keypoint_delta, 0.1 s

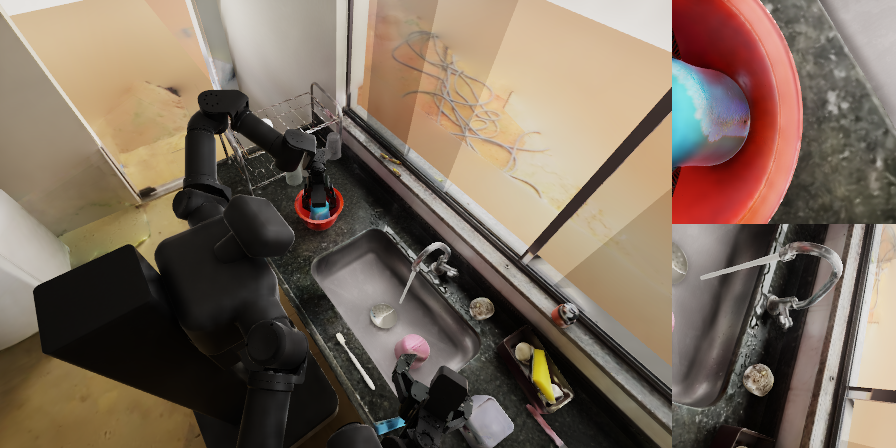R 222 762 175, 43 60 68, 83 3 -55, 95. L -59 992 785, 0 100 0, -100 0 -6, 65. Camera 1181, 0 81 59, 100 0 0

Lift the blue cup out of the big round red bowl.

L500489500540500502459500498
